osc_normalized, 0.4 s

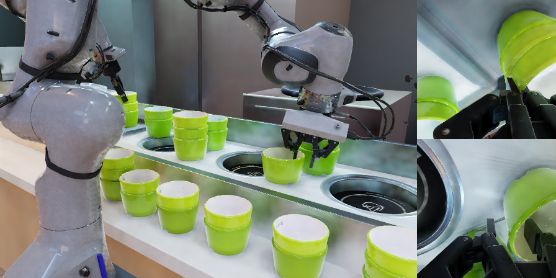R 506 -590 55, 27 24 -93, -29 94 16, 40. L 590 221 127, 36 -9 -93, 60 78 16, 6. Camera -308 -920 345, 76 60 -27, 62 -79 0

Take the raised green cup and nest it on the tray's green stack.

[0.003, -0.003, -0.007, -0.005, 0.005, 0.001, 1.00, 0.012, -0.004, 0.005, 0.000, -0.004, 0.001, 0.11]
